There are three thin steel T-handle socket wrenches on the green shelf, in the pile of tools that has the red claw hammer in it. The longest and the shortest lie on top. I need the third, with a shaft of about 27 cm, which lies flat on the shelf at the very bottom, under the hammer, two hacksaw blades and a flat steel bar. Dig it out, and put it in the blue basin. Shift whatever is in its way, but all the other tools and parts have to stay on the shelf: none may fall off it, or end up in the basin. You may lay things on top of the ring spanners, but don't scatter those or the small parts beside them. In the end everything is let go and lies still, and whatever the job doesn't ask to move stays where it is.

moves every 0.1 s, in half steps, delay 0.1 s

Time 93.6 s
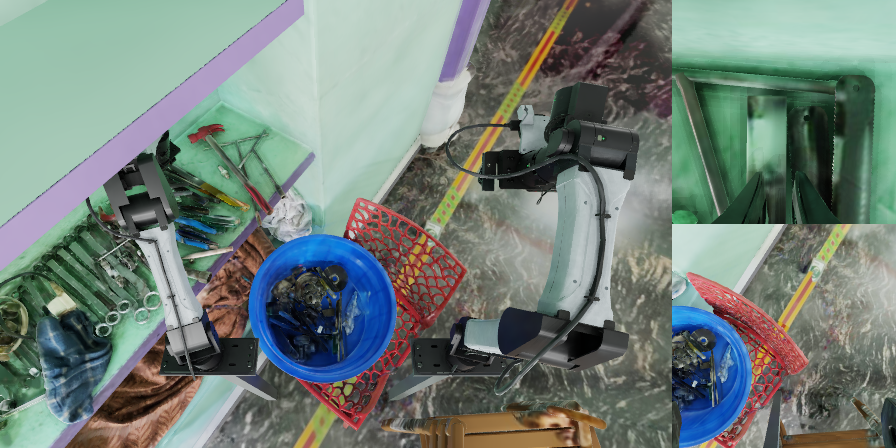C560 R582644360500588548600500499098 L375710415462592514549507587015

L499500502502500501495
L500500500500500500495
L500500500500500500495
L499500502502500501495
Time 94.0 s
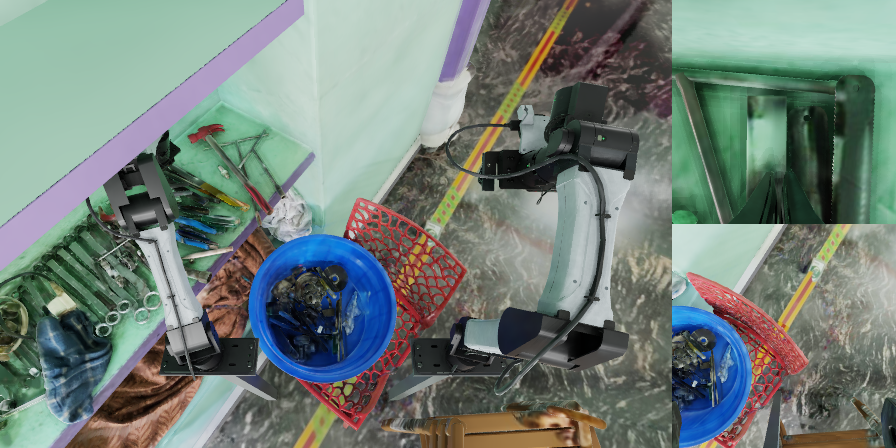C560 R582644360500588548600500499098 L375711415462592514549507587004

hold
hold
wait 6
L500500494498498506520
L500498487497498510520
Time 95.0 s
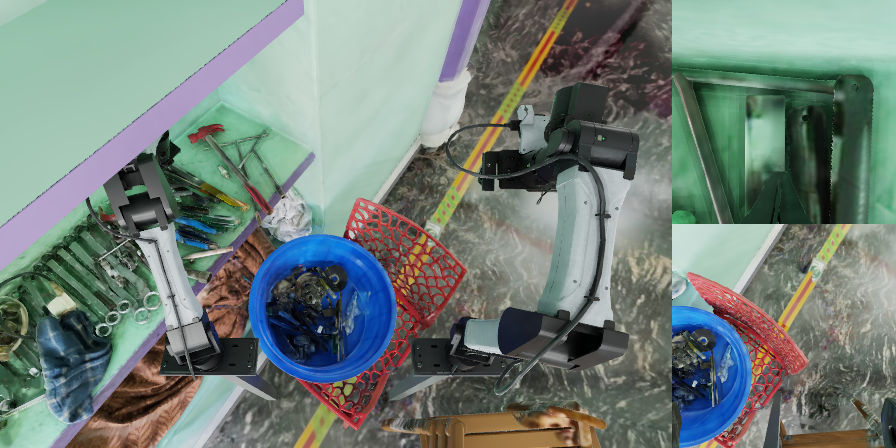C560 R582644360500588548600500499098 L375711415463592515550506587004

L502496482496498513512
L503490476495498515500
L504480482498498512519
L501470490501498511519
